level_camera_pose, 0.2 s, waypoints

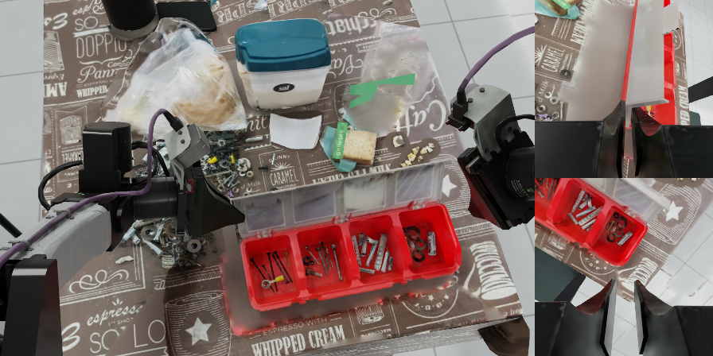R 251 675 304, -36 85 37, 74 2 68, 18. L -61 765 332, 95 26 18, 27 -41 -87, 6. Camera 868, -2 89 45, 100 2 0
R563669326464585537574502568018 L485691333595526518527459413006

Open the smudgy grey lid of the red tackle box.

R563669326464586537574502568020 L484694335595526517530437429001
